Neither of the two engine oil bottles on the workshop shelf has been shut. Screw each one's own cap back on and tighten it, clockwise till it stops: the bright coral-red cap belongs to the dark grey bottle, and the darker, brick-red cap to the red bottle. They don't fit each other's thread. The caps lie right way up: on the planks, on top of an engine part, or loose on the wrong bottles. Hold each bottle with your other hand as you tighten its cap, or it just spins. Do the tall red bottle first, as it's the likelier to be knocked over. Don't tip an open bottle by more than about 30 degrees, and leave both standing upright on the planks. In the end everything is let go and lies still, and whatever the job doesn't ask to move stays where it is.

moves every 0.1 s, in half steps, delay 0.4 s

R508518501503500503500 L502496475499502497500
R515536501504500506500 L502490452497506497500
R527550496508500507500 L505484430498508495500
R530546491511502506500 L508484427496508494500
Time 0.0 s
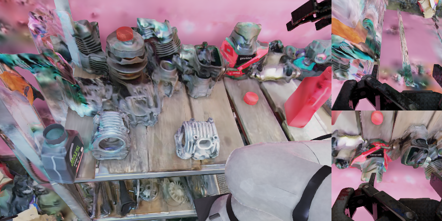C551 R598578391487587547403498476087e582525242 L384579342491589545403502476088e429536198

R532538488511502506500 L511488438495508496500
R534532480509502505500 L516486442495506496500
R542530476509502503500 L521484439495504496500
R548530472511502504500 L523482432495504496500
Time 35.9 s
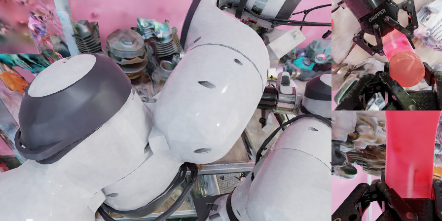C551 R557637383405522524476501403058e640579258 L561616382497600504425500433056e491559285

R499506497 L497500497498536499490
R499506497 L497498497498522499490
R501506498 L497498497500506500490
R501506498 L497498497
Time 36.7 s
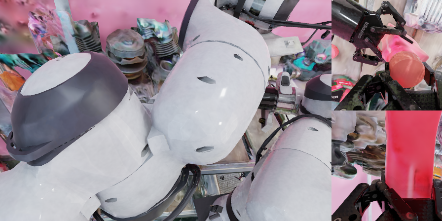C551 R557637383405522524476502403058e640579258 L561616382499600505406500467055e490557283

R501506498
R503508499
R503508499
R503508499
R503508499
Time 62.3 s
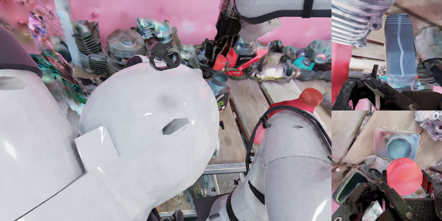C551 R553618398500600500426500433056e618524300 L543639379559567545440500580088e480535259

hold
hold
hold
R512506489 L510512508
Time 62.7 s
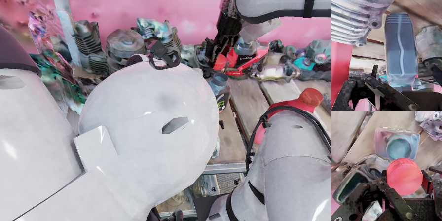C551 R553618398500600500426500433056e618525299 L544638380560567545440499580088e480535260

R522510478 L520524515500504500500
R527518471 L531538528
R524522474 L533542533501502498500
R513528486 L536538529
R503528497 L532532524
R499520502 L520520515
R499520502 L515514512
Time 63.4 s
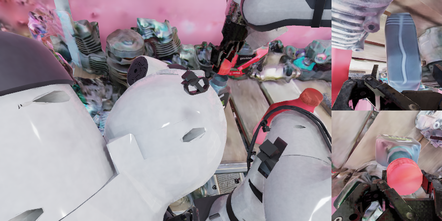C551 R558620393500600500426500433056e621527295 L548643383561567543442500582088e484540262

R499522502 L513516511
R497520501 L511514510
R497516503 L504510508500500500460
R497516501 L501500503500500500460
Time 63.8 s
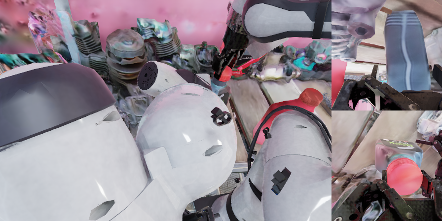C551 R559624392500600500426500433056e622527294 L553649386561566543442500582088e489547265

R497520501 L501500503500500500460e504506495
R497514501 L499500502500500500460e504508495
R497512501 L499502502500500500460
R497516501 L499502502500500500460
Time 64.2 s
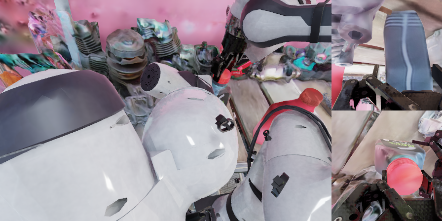C551 R559628392500600500426500433056e621527295 L554650387561566543442500582080e490549266

R497520501 L499502502500500500460
R497516501
R497508501
R500506500
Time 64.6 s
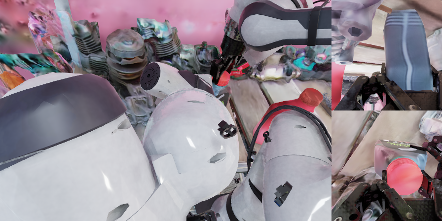C551 R559630392500600500426500433056e621527296 L555650387561566543443500582064e490550265

R500506500
R500506500e490492503
R500506500e490492503
R500506500
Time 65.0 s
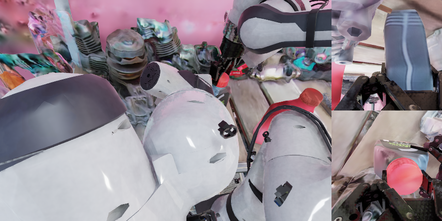C551 R559631392500600500426500433056e621526296 L554650388562566543443500582064e490550265

R500506500
R500506500
R500506500
R500506500
R500506500
R500506500
R500506500
R500506500
R501506498
R501504498498518499490
R501502498498534499490
R499502497498540499490
R498502499500542500490
R498502499500540500490
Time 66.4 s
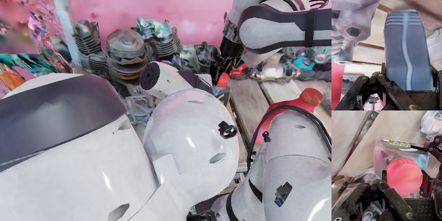C551 R559632392500600500424500435056e619525296 L554650388562566543443501582064e490550265

R499502497500540500490
R499502497500542500490
R499502497500542500490
R499502497500540500490
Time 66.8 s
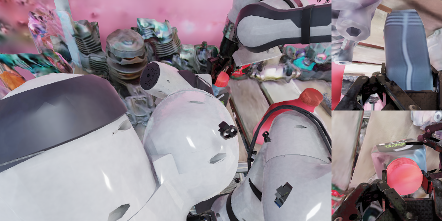C551 R559632392500600500408500460056e616522296 L555650388562566543443500582064e490550265

R499502497500540500490
R496502499500542500490e466478495
R496502499500542500490e463478496
R496502499500540500490
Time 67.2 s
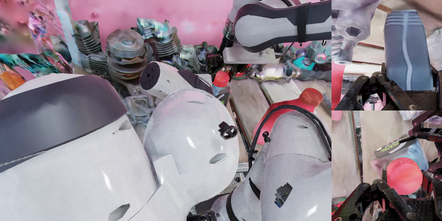C551 R559632392500600500400500491056e612520295 L555650388562566543443500582064e490550265

R496502499499540502490
R497502497499542502490
R496502499500542500490
R496502499500542500490
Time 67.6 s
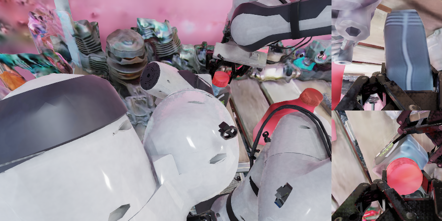C551 R559632392500600500402500522055e606516294 L555650388562566543443500582064e490550265

R496502499499542502490
R496502499499542502490
R496502501500544500490
R496502501500544500490
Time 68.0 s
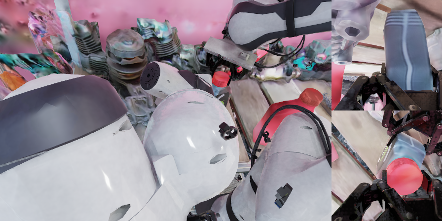C551 R560632392500600500412500548055e603515293 L555650388562566543443500582064e490550265

R496502501502544501490
R496500499501544503490
R494500500501544503490e472490497
R496500501499528502490e475490500
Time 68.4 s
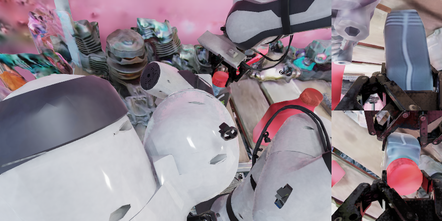C551 R560632392501600500434501575056e599513293 L555650388562566543443500582064e490550265

R497500503500508500490
hold
hold
hold
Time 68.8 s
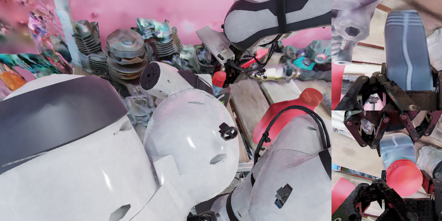C551 R559632391500600500458500591057e596512292 L555650388562566543443500582064e490550265

R499500502500502500530
R499498502500502500530
R499496502500502500530 L499500497500500500524
R500496500500498500524 L499500497500500500524
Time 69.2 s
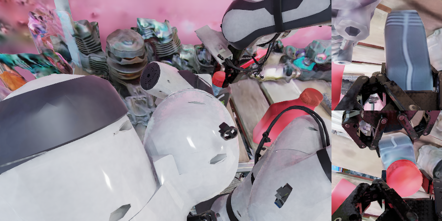C551 R559632392500600500459500591057e594511292 L555650388562566543442500582064e490550265

R499486497500500500515 L499500497500500500524
R499476497500500500505 L503492497500502500517
R500460494 L498480495501502498507
R504452489 L486476487
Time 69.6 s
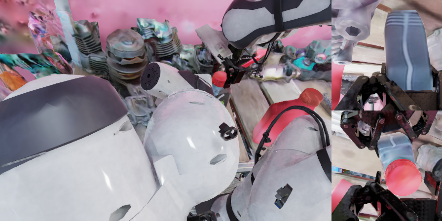C551 R559632392500600500460500592077e594511292 L554651388561566543442500581067e490550265

R503448472 L472466476
R507448456 L467456472
R505470468 L469462474
R505492487 L477472480
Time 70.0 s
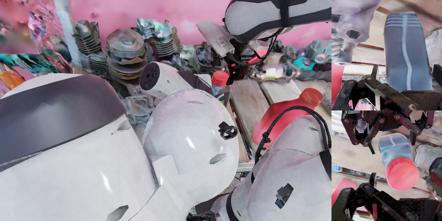C551 R559626392499600500460499592087e597512288 L553650387561566543442500582088e489548265

R502506501 L486482487
L489482488e491488484
L491482490e491488484
L491486489
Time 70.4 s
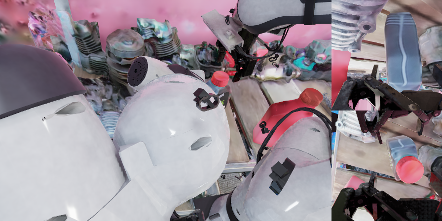C551 R559618386499600500460499592087e603516280 L547643383561566543442500582088e485541261

L491488490
L492486493
L492486491
L496490492
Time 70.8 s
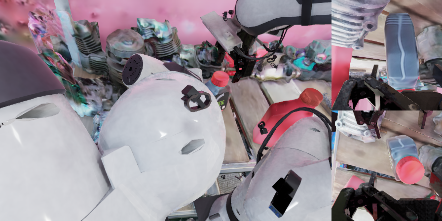C551 R559619386499600500460500592087e602515280 L544640381561566543442500582088e483538259

L498494495
hold
hold
hold
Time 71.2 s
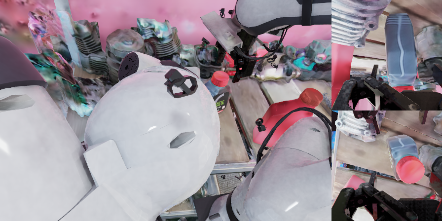C551 R559618386500600500460500592087e602515280 L543638380561566543442500582088e481536258

hold
hold
hold
hold
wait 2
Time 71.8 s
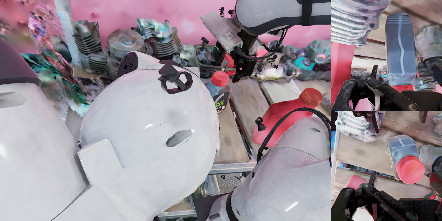C551 R559618386500600500460500592087e602515280 L543638380561566543442500582088e481535258

hold
hold
hold
hold
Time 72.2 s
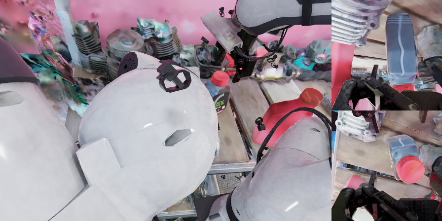C551 R559618386500600500460500592087e602515280 L543638379561566543443500582088e480535258

hold
hold
hold
hold
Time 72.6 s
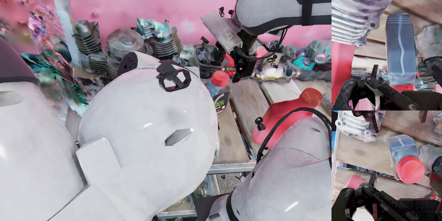C551 R559618386500600500460500592087e602515280 L543638379561566543443500582088e480535258

hold
hold
hold
hold
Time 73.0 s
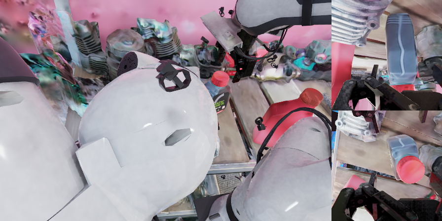C551 R559618386500600500460500592087e602515280 L543638379561566543443500582088e480535258

done
